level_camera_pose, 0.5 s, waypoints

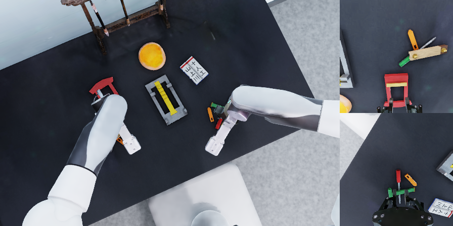R 183 1190 125, -7 100 -6, -87 -3 49, 19. L -201 1197 174, -13 97 21, -85 0 -53, 29. Camera 1274, 0 99 12, 100 0 0
R546797281493600494413497549019 L450799294487597521415500447029

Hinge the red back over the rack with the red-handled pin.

R546798280499600497409500542018 L442798294486597522416500446030
